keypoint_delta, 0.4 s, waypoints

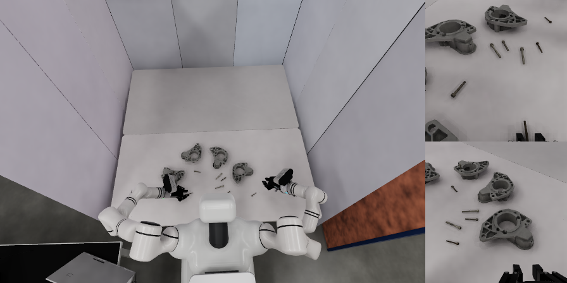R 276 1242 439, -48 74 46, 72 4 69, 20. L -164 1361 407, 62 75 21, 31 0 -95, 20. Camera 1386, -1 88 48, 100 1 0

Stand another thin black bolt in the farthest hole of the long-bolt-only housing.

R500500500500500500500500500 L501511499501500496499500505
